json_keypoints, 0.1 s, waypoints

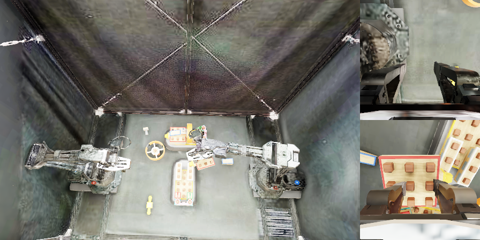R 72 -80 178, -2 -2 -100, -32 95 -2, 45. L -2 334 200, 0 -1 -100, 0 -100 1, 45. Camera -219 19 1228, 44 2 -90, 3 -100 0
{"right": {"points": [73.6, -77.5, 298.1, 81.9, -110.9, 178.6, 61.3, -49.3, 177.7]}, "left": {"points": [-1.3, 335.0, 320.1, -1.7, 301.1, 200.5, -1.5, 366.6, 199.8]}}

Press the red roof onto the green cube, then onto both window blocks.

{"right": {"points": [69.1, -64.6, 305.7, 69.9, -74.6, 185.7, 67.3, -54.8, 185.7]}, "left": {"points": [0.3, 334.3, 320.9, -1.1, 300.9, 201.1, -0.5, 365.9, 200.6]}}
